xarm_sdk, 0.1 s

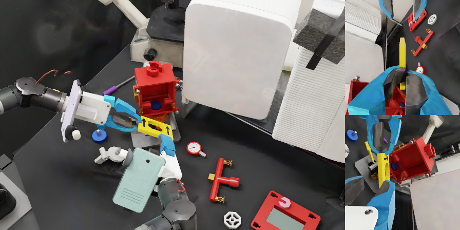R 302 -119 235, 65 67 -36, 56 -10 82, 36. L 351 -17 214, 42 -82 -38, -57 10 -82, 7. Camera -191 -482 1119, 53 34 -78, 54 -84 0
right.set_servo_cartesian([302.3, -119.5, 235.5, 113.6, -25.8, 125.2])
right.set_gripper_position(229)
left.set_servo_cartesian([350.8, -16.9, 214.1, -115.1, -25.2, -141.9])
left.set_gripper_position(44)

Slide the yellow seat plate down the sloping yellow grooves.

right.set_servo_cartesian([302.4, -119.5, 235.6, 113.6, -25.9, 125.2])
right.set_gripper_position(227)
left.set_servo_cartesian([348.3, -18.4, 213.2, -115.2, -25.2, -142.8])
left.set_gripper_position(0)
